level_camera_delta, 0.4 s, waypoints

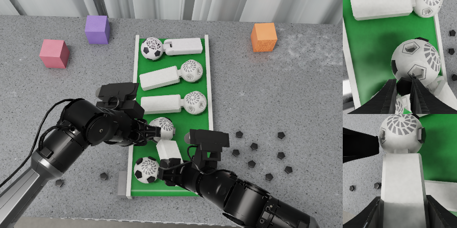R 1 686 200, -50 73 47, 85 52 11, 44. L -65 683 271, 42 87 26, 90 -39 -17, 18. Camera 850, -1 91 42, 100 1 0

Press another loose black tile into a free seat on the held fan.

R500501500500500500456 L508487504504500494495
